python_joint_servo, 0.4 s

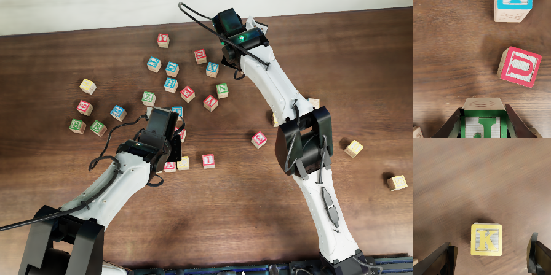R joints 21 150 142 -62 21 44, 568 -99 67, 43 -22 -88, -44 -90 1, 59. L joints -22 93 51 -24 -10 -19, 338 140 54, 43 0 -91, 1 -100 0, 30. Camera 47 15 902, 34 2 -94, -5 -100 -4
right.servo_j([0.365, 2.622, 2.482, -1.082, 0.372, 0.768])
right.gripper.move(0.059)
left.servo_j([-0.390, 1.620, 0.884, -0.413, -0.171, -0.334])
left.gripper.move(0.030)

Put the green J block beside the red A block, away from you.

left.servo_j([-0.407, 1.676, 0.849, -0.361, -0.170, -0.356])
left.gripper.move(0.000)
